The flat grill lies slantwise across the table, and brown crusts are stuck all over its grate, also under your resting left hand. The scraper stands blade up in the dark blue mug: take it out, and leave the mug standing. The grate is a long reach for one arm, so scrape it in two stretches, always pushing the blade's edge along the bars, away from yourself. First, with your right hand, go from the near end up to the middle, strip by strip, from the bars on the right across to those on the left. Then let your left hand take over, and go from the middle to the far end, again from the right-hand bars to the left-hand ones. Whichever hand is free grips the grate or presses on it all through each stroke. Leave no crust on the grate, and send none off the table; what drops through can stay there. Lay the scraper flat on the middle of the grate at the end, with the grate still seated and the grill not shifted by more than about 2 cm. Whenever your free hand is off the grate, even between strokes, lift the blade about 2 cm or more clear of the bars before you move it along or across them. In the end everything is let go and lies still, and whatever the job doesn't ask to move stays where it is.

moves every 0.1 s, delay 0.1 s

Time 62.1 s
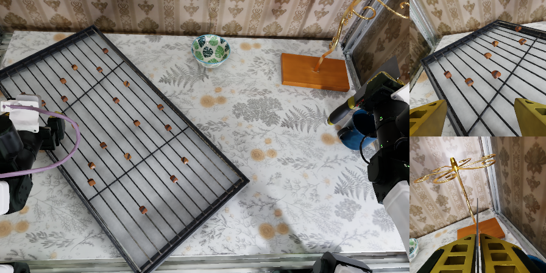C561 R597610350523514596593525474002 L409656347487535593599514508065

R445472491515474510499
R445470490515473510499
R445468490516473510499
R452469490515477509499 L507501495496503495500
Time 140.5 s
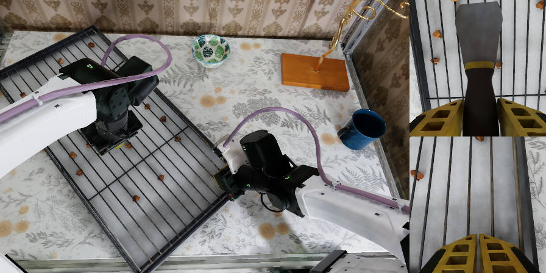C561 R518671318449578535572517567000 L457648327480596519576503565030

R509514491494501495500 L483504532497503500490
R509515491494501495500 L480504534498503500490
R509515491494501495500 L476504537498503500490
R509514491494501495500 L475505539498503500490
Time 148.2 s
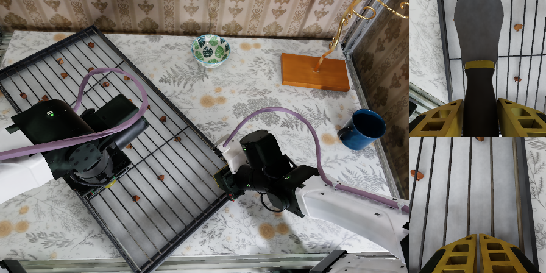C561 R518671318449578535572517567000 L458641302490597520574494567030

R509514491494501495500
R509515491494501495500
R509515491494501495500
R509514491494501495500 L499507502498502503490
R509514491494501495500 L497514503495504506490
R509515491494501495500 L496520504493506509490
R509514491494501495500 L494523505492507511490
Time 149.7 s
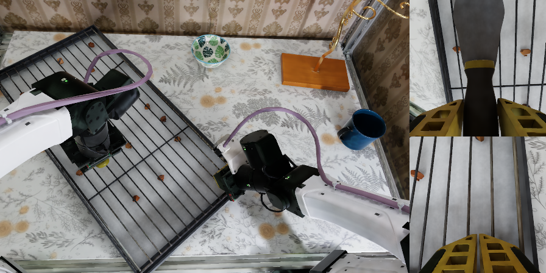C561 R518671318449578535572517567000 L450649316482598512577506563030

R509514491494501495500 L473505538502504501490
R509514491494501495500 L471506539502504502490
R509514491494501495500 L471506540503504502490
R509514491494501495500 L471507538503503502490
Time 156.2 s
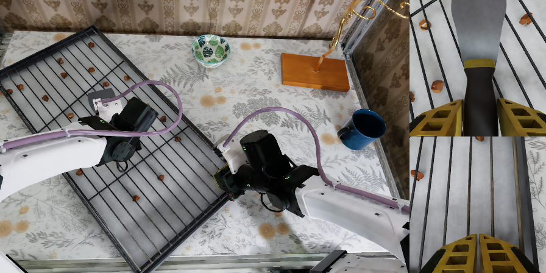C561 R518671318449578535572517567000 L452669338469579554592510537031

R509514491494501495500 L500499499499500500518
R509514491494501495500
R509500491494501495500 L502482495
R509486491494501495500 L504464492
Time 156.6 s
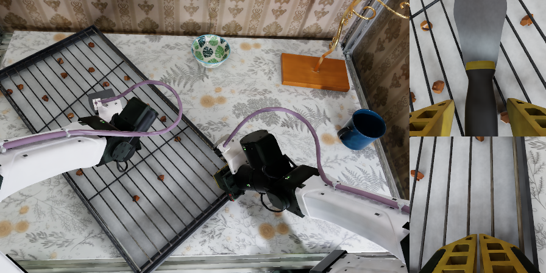C561 R518671318449578535572517567000 L452668338469578554592511538050

R508472491494501495500 L506446489
R507459493496501496500 L506431487
R503449498 L503427485
R503448498 L499430481
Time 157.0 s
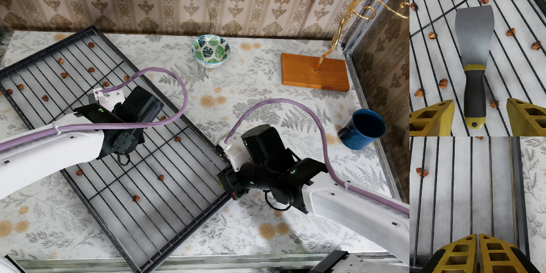C561 R519665317452582532574517566000 L456655338471578555593509537050

R504465495 L494454481497499502500
R505480493497500498500 L491474483496499503500
R505491493497500498500 L489489486496499503500
R504491496 L491491490497499502500
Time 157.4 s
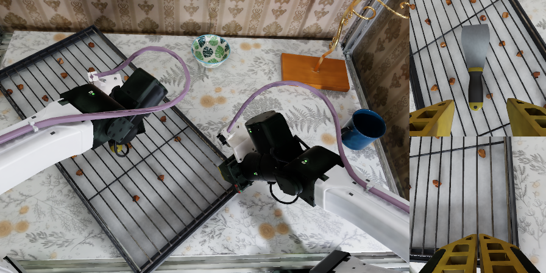C561 R520656317453582532574517565000 L457643335470578555592509537050

R502489499 L494489493
R501488500 L496489495
R500487502 L497488496
R499489502 L499489498
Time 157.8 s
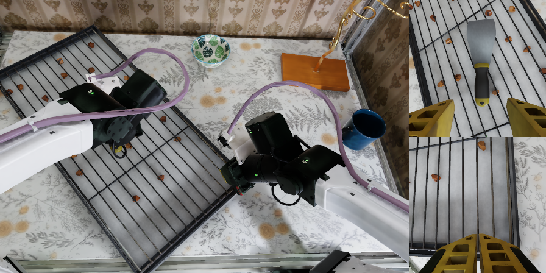C561 R520656315454584530574517565000 L455643334468579552592512538050

R500494502 L499492499
L500497500
hold
hold
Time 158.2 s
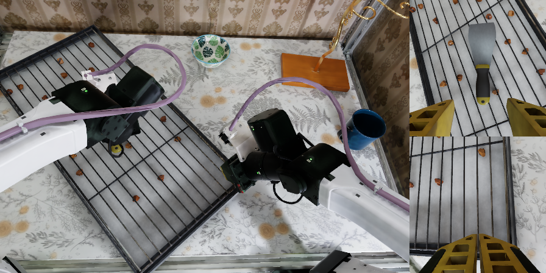C561 R520654316453583531574517565000 L455640333469579553592510538050

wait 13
R499500500500500500540
R499500500500500500540
R499500500500500500536
R499500500500500500512
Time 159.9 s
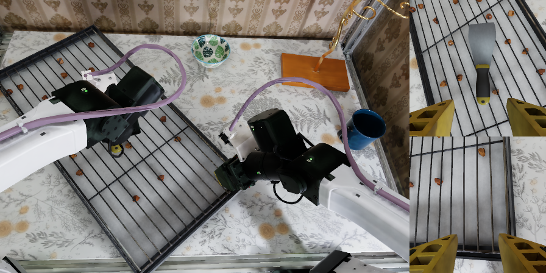C561 R520654316454583531574517565042 L455640333469579553592510538050

R499500500500500500506
hold
hold
hold
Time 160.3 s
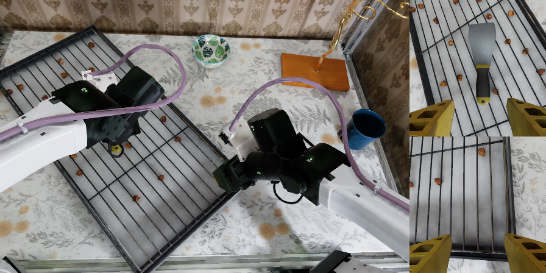C561 R520654316454583531574517565051 L455640333469579553592510538050

hold
hold
hold
hold
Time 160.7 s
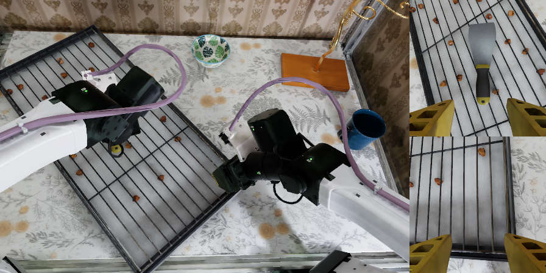C561 R520654316454583531574517565051 L455640333469579553592510538050

hold
hold
hold
hold
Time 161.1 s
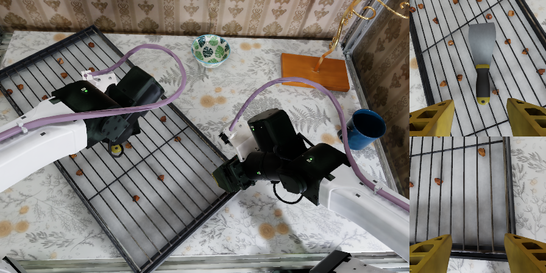C561 R520654316454583531574517565051 L455640333469579553592510538050

hold
hold
hold
hold
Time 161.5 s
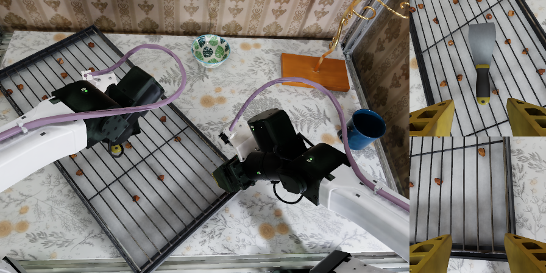C561 R520654316454583531574517565051 L455640333469579553592510538050

done
